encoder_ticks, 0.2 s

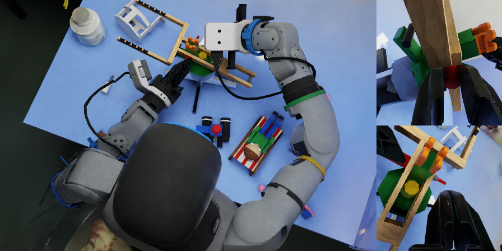R joints -84 -31 57 29 23 4 60, 347 59 195, 7 73 -68, 84 32 43, 0. L joints 7 27 -16 -41 -83 -2 28, 286 90 161, 96 -26 -11, -1 -41 91, 15. Camera -14 -32 1008, 20 8 -98, 36 -93 0
1087,1699,2691,2375,2312,2090,2736,0,2133,2352,1863,1582,1101,2028,2362,15

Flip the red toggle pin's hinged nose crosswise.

1089,1722,2697,2393,2304,2085,2724,0,2133,2352,1864,1582,1101,2028,2362,0
